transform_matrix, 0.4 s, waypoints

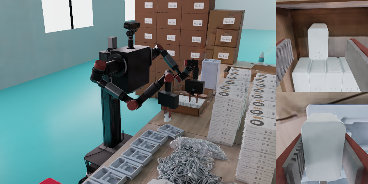R 455 -155 113, 0 5 -100, 98 -18 -1, 28. L 496 193 109, 1 -4 -100, -100 -9 -1, 48. Base. Camera 1166 -1595 859, -52 78 -34, 83 55 0
right matrix: 0.184 0.983 0.001 0.455 0.982 -0.183 0.048 -0.155 0.047 -0.008 -0.999 0.113; gripper: 0.028
left matrix: 0.086 -0.996 0.009 0.496 -0.995 -0.087 -0.041 0.193 0.042 -0.005 -0.999 0.109; gripper: 0.048
base: 0.000 0.000 0.000

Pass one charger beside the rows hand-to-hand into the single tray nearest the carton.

right matrix: 0.181 0.983 0.001 0.455 0.983 -0.181 0.021 -0.159 0.021 -0.003 -1.000 0.108; gripper: 0.000
left matrix: 0.085 -0.996 0.009 0.497 -0.996 -0.085 -0.013 0.197 0.014 -0.008 -1.000 0.104; gripper: 0.049
